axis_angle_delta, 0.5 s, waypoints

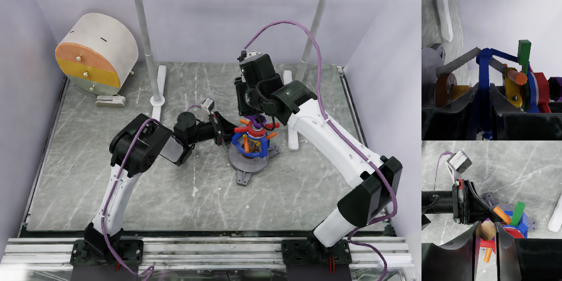R 356 -82 255, 69 20 -70, 27 -96 -2, 18. L 355 -94 109, 28 -96 4, -1 3 100, 12. Camera -175 42 954, 51 -4 -86, -1 -100 4

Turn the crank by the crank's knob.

right position: 3.1 -5.1 -0.4; rotation: -0.79 -0.10 -0.60 7.9; gripper: 0.0
left position: -0.1 0.6 0.1; rotation: -0.45 -0.85 -0.26 1.2; gripper: 0.0
